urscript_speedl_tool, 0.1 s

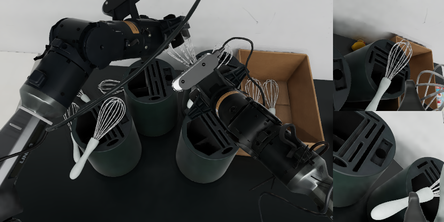R 84 483 332, -19 59 78, 76 -41 50, 44. L 14 394 372, 55 59 59, 76 -64 -7, 47. Camera 800, 0 88 47, 100 0 0

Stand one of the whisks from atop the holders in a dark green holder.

speedl(in_tool([-0.009, -0.022, -0.084, 0.10, -0.05, 0.09]), a=5) # right
rq_move(143) # right
speedl(in_tool([0.108, -0.009, -0.022, -0.11, 0.09, 0.65]), a=5) # left
rq_move(151) # left
